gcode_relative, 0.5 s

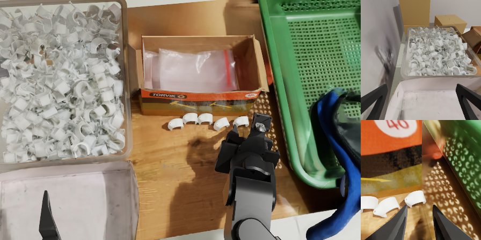R 550 -152 17, 78 -22 -59, -26 -96 2, 36. L 438 241 144, 93 2 -36, 1 -100 -3, 99. Camera 373 56 709, 29 -12 -95, -10 -99 9

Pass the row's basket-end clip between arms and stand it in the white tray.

T1 G91 G1 X10.5 Y1.4 Z0.3 A0.0 B-2.3 C1.5 S37.8
